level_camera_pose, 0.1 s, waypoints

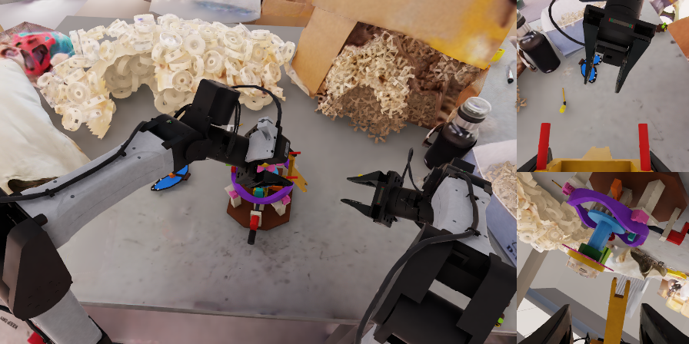R 196 568 382, -74 41 53, -32 48 -82, 45. L 56 490 384, 89 46 -1, -16 30 -94, 57. Camera 761, 0 80 61, 100 0 0
R549642345426541553468548418045 L514623346589546499484530406057

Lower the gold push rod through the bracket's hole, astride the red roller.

R549642346426541553468548418045 L502619350578560516514509401046
